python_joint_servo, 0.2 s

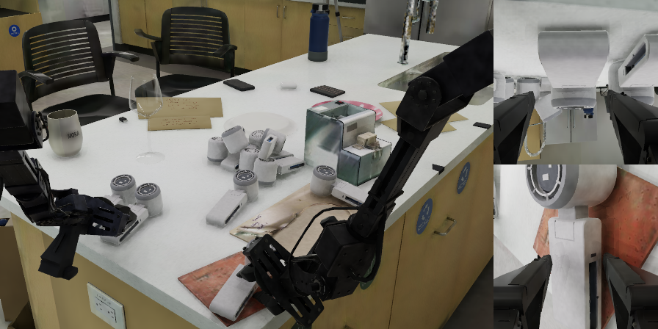R joints 41 39 31 20 -39 58, 411 21 35, 76 38 -53, -26 -57 -78, 41. L joints 7 52 -8 81 -30 126, 638 252 47, 71 -42 -56, 53 85 3, 57. Camera -285 107 577, 90 -10 -42, -11 -99 0
right.servo_j([0.723, 0.674, 0.532, 0.354, -0.686, 1.015])
right.gripper.move(0.041)
left.servo_j([0.114, 0.910, -0.139, 1.405, -0.527, 2.197])
left.gripper.move(0.057)

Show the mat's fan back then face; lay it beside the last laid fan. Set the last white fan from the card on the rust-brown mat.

right.servo_j([0.715, 0.553, 0.653, 0.342, -0.695, 1.020])
right.gripper.move(0.042)
left.servo_j([0.130, 0.770, -0.029, 1.457, -0.558, 2.071])
left.gripper.move(0.063)
